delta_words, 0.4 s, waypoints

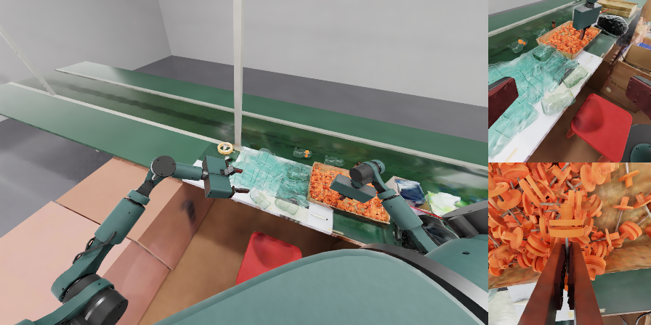R 497 695 431, 7 99 15, 86 2 -50, 2. L 10 496 377, 86 47 22, 25 -1 -97, 86. Base. Head -21 47. Camera 769, 2 73 69, 100 -3 0

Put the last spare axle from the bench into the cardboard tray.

R right 45 up 4 away 77 tipnear 1 ccw 15 tipright 1 close 2 L right 0 tipaway 0 B500500500 E501499
